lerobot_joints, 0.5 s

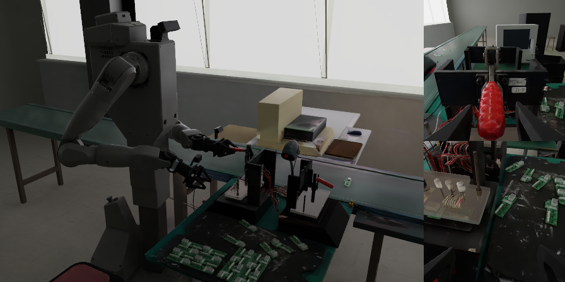R joints 32 -27 12 123 -25 -19 -23, 415 -227 165, 90 1 -44, 2 -100 0, 80. L joints -2 14 -46 -109 7 8 -37, 504 -77 284, 98 -19 0, -19 -98 -1, 41. Camera 947 -1665 931, -31 89 -34, 94 33 0
{"right_j1.pos": 31.8, "right_j2.pos": -26.7, "right_j3.pos": 11.6, "right_j4.pos": 122.9, "right_j5.pos": -25.0, "right_j6.pos": -19.5, "right_j7.pos": -22.9, "right_grip.pos": 88, "left_j1.pos": -2.2, "left_j2.pos": 13.5, "left_j3.pos": -45.9, "left_j4.pos": -109.4, "left_j5.pos": 7.3, "left_j6.pos": 8.4, "left_j7.pos": -37.3, "left_grip.pos": 46}

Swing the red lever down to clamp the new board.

{"right_j1.pos": 31.8, "right_j2.pos": -26.7, "right_j3.pos": 11.6, "right_j4.pos": 122.9, "right_j5.pos": -25.0, "right_j6.pos": -19.5, "right_j7.pos": -22.9, "right_grip.pos": 89, "left_j1.pos": -5.3, "left_j2.pos": 15.1, "left_j3.pos": -46.1, "left_j4.pos": -112.9, "left_j5.pos": 6.9, "left_j6.pos": 9.1, "left_j7.pos": -38.1, "left_grip.pos": 65}
